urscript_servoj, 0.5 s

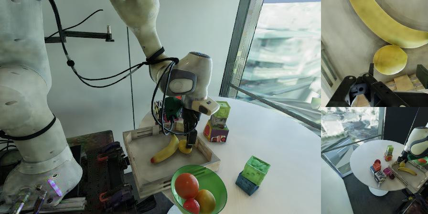R joints 1 12 -4 -141 3 153 17, 481 -26 56, -1 1 -100, 36 93 1, 72. Camera 183 -449 488, 33 81 -48, 93 -36 3
servoj([0.0212, 0.2108, -0.0740, -2.4622, 0.0490, 2.6621, 0.2944])
rq_move(45)

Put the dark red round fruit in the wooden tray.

servoj([0.1499, 0.0615, -0.0455, -2.5474, 0.0017, 2.6105, 0.6371])
rq_move(44)
